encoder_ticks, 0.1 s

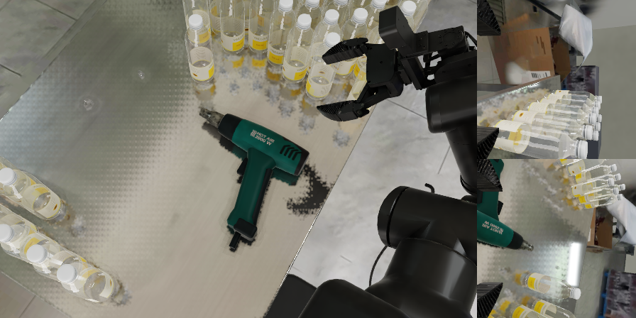R joints 26 -26 -75 -152 -8 75 86, 266 -447 276, 76 30 -58, 36 -93 0, 105. L joints 45 12 5 -147 12 22 -2, 373 220 129, 95 -15 -27, -16 -99 1, 105. Camera 166 24 1007, 19 -33 -92, -86 -50 0
2348,1757,1197,322,1958,2906,3025,105,2558,2183,2109,376,2180,2302,2027,105

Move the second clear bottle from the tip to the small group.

2352,1757,1195,328,1945,2902,3009,105,2558,2183,2109,376,2180,2302,2027,105
